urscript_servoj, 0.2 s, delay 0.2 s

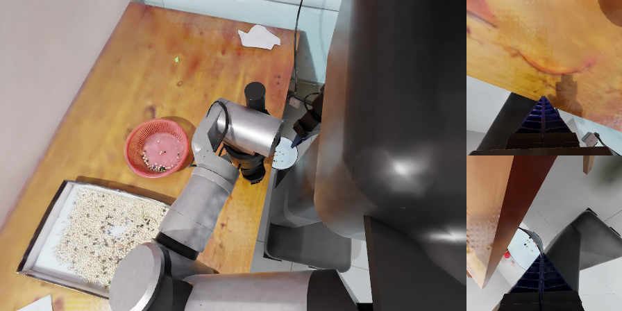R joints 46 -38 33 -117 -14 21 -19, 24 -147 -53, 37 32 -87, -67 -56 -49, 3. L joints -62 26 -82 -116 57 83 -42, 150 -13 48, -7 -5 -100, 47 -88 2, 2. Camera 159 193 689, 7 -33 -94, -98 -20 0
servoj([0.8002, -0.6658, 0.5846, -2.0465, -0.2368, 0.3679, -0.3239]) # right
rq_move(247) # right
servoj([-1.0796, 0.4545, -1.4361, -2.0178, 0.9866, 1.4502, -0.7397]) # left
rq_move(249) # left

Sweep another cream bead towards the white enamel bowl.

rq_move(255) # right
servoj([-1.0825, 0.5001, -1.4219, -2.0409, 1.0027, 1.4590, -0.7424]) # left
rq_move(250) # left
